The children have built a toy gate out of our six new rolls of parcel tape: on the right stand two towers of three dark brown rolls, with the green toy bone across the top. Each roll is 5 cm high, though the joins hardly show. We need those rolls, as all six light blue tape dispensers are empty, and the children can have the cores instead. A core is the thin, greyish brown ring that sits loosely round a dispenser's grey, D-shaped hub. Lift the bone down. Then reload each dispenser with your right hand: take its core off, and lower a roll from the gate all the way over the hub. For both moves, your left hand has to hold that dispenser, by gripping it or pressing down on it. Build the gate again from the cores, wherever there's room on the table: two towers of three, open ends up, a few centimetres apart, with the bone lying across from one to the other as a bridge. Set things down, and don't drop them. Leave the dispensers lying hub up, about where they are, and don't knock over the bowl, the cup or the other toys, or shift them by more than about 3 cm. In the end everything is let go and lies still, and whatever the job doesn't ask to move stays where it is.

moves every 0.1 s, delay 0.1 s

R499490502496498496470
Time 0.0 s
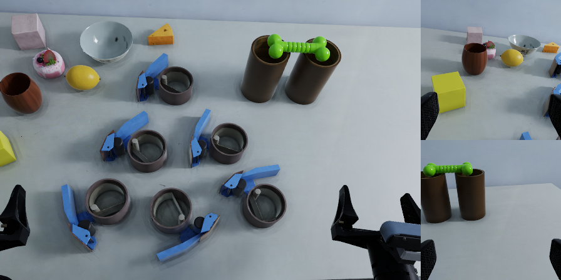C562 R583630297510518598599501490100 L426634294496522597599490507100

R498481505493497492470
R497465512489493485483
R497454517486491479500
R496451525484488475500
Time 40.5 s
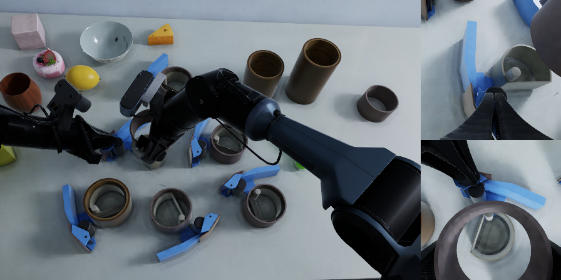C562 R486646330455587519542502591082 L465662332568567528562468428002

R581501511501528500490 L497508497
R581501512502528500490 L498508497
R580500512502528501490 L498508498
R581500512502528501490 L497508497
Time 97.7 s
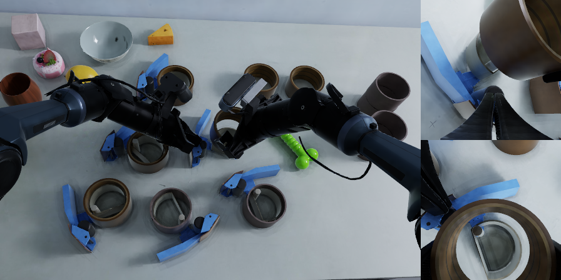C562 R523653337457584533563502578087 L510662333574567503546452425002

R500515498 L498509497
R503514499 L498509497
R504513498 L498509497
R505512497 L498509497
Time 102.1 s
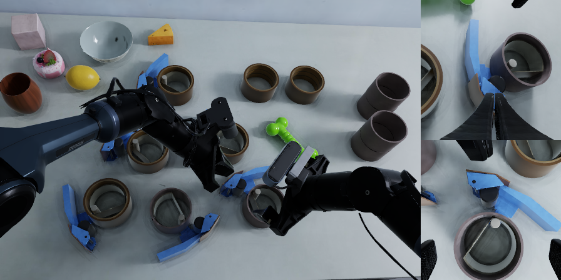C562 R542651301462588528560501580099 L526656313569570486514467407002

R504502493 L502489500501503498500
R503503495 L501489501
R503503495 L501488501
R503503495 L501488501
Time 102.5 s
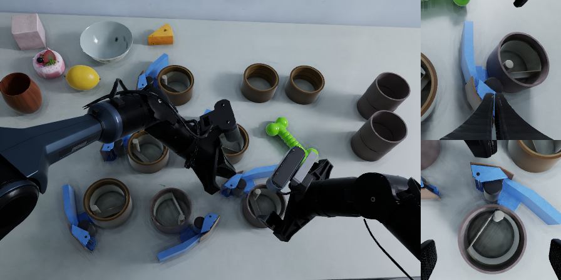C562 R543651300462588528560501580099 L526656312569570485511468406002

R502502495 L500490501
R502501497 L500493501
L499495501
L500495501
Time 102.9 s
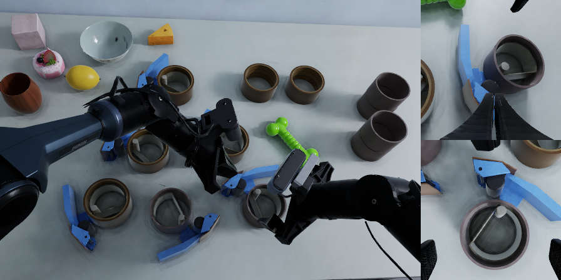C562 R544652299462589527560501580099 L527654312570570483509468406002

L500496501
L500498501
hold
hold
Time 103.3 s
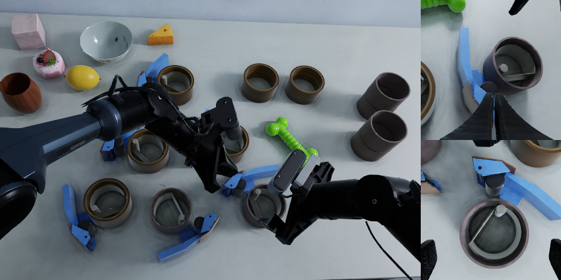C562 R544652299462589526560501580099 L527653312570569484509469405002

hold
R496510504 L504507498
R492519507 L508515496
R490527509 L509519497
R490530510 L508524497
R493530508 L505526497
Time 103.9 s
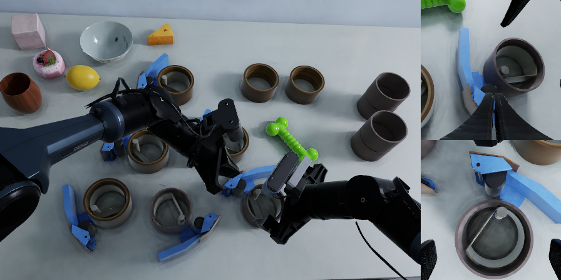C562 R543658300463589526559501581099 L528655312570569484509469405002

R496529506 L503526497
R497524504 L502526497
R498519504 L502526498
R498511503 L502520498
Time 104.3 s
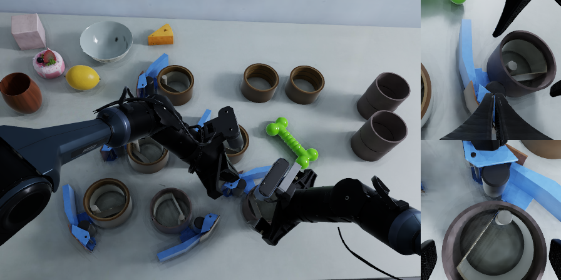C562 R541666301462589526559502581099 L529661312570569484509469405002

R499506502 L502514498
R499503501 L501513497
R499503501 L500513497
R499503501 L500512497
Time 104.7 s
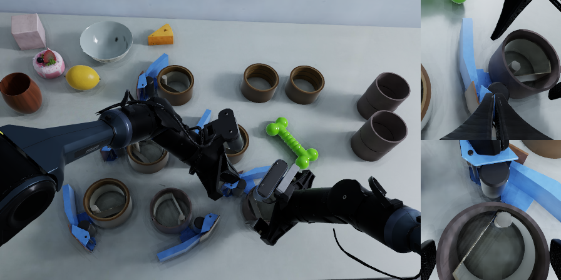C562 R541668301462588527559501581099 L529662312571568484509469405002

R499503501 L499511496
R500502501 L499511497
L498511497
L498510497
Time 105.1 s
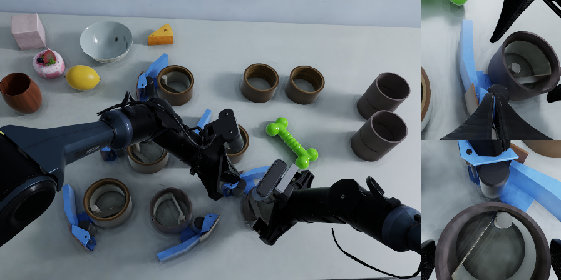C562 R541668302462589527560501580099 L530662312572568485509469405002

L498510497
R500500500500500500474 L498510497
R500500500500500500474 L498510497
R500500500500500500486 L498510497
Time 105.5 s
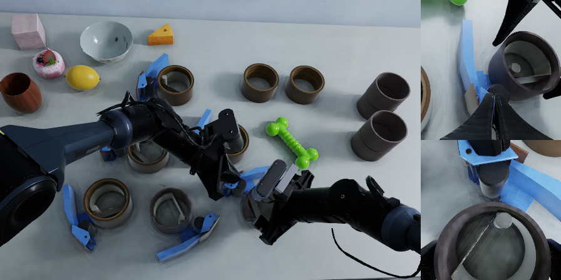C562 R541668302462589527560501580084 L530662312572568485509469405002

R500500500500500500492 L498510497
R500500500500500500492 L498510497
R500500500500500500492 L498510497
R500489500 L498510497
R500479500 L498510497
R500468500 L498510497
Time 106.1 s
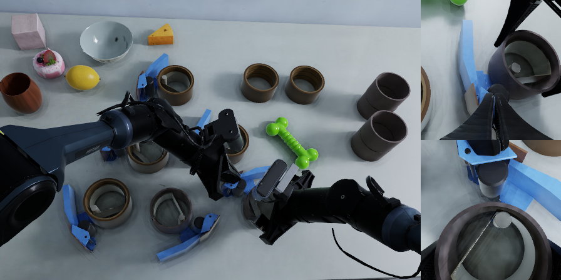C562 R541668302463589527560501580081 L530662312572568485509469405002

R499461499 L498510497
R500453499 L498510497
R502447499 L498510497
R515451510500506500490 L498510497
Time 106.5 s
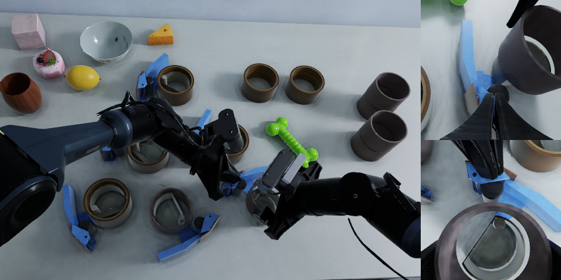C562 R541656302462589527560501580081 L530662312572568485509469405002

R529459521500512499490 L498510497
R545472536500520499490 L498510497
R555481544500525499490 L498510497
R560488548499527500490 L498510497
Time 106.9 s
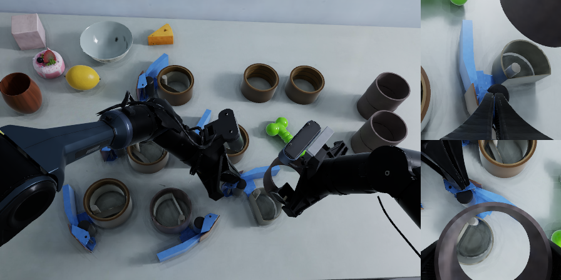C562 R550644310466589531570502571081 L530662312572568485509469405002

R562491550499528500490 L498510497
R562491550499528500490 L498510497
R562491550499528500490 L498510497
R563491551499528499490 L498510497
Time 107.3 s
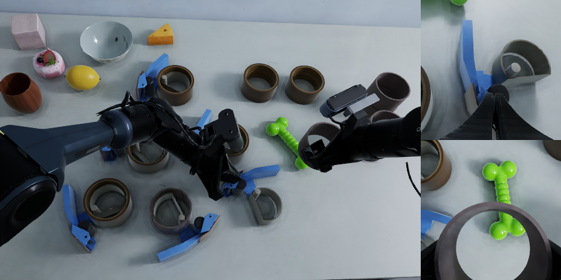C562 R569642327477589539589503546081 L530662312572568485509469405002

R564491551499528499490 L498510497
R564491550500529500490 L498510497
R564491549499529500490 L498510497
R564491548499529500490 L498510497
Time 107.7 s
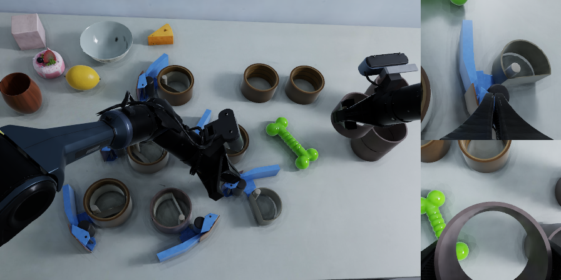C562 R589640345490590543599504516081 L530662312572568485509469405002

R564490548499529500490 L498510497
R563490546499528500490 L498510497
R562490545499528500490 L498510497
R551492535499523500490 L498510497
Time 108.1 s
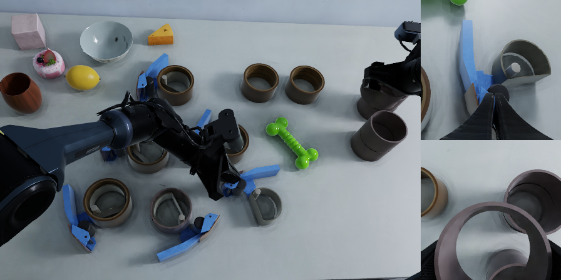C562 R609639363503590543599504485081 L530662312572568485509469405002

R541492526499519500490 L498510497
R525494512499512499490 L498510497
R514494504499506499490 L498510497
R508494499499503499490 L498510497
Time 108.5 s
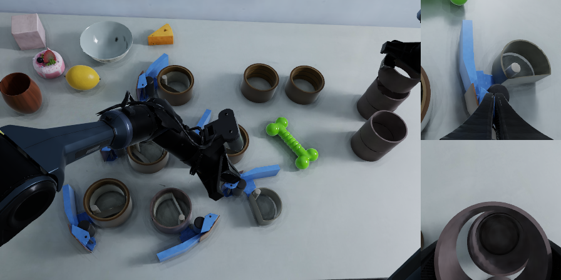C562 R620639372510591540594504467081 L530662312572568485509469405002

R506494498 L498510497
R506493498 L498510497
R506494498 L498510497
R505494498 L498510497
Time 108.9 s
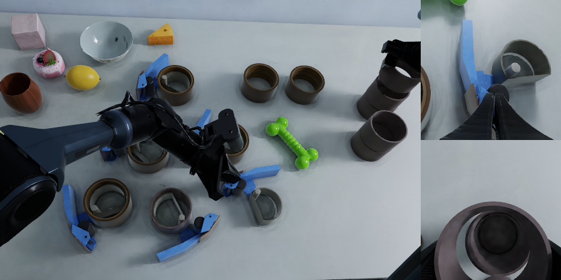C562 R621639372510592539594504467081 L530662312572568485509469405002

R503496499 L498510497
R502497499 L498510497
R500497500 L498510497
R500498500 L498510497
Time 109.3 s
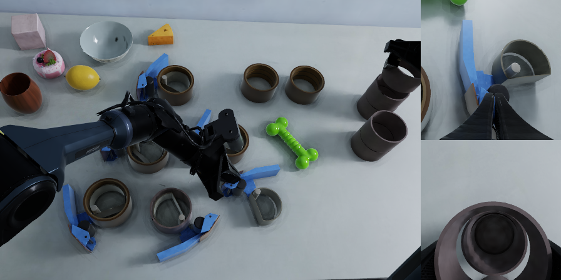C562 R622638372511591539594503466081 L530662312572568485509469405002

R500498500 L498510497
R500498500 L498510497
L498510497
L498510497
R500503501 L498510497
R500508502 L498510497
R499512502 L498510497
R499516502 L498510497
R499518501 L498510497
R499518501 L498510497
R499513502 L498510497
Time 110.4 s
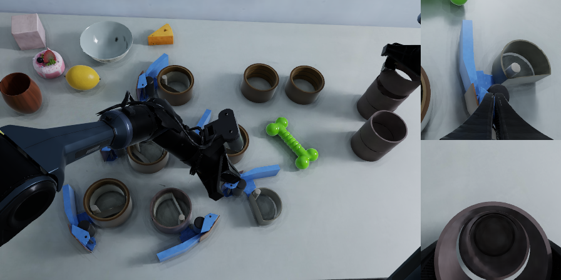C562 R622641372511591539594503466081 L530662312572568485509469405002

R499509502 L498510497
R499506501 L498510497
R499507501 L498510497
R499507501 L498510497
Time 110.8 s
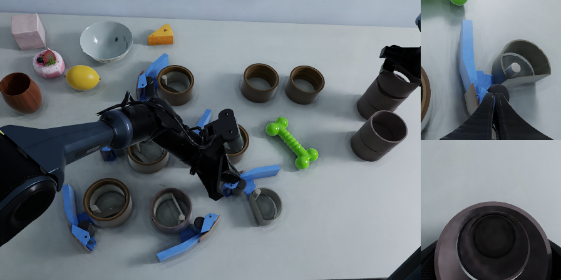C562 R622643372512591539594503466081 L530662312572568485509469405002

R499506501 L498510497
R499505501 L498510497
R500504500 L498510497
R500504500 L498510497
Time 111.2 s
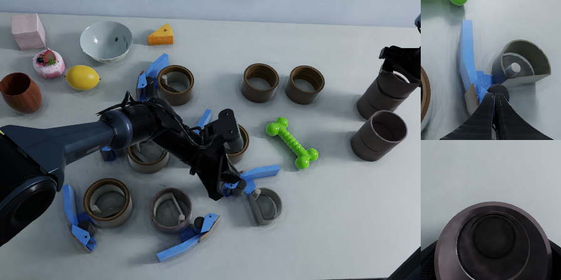C562 R622643372512591540594503466081 L530662312572568485509469405002

R500503500 L498510497
R500502500 L498510497
L498510497
L498510497
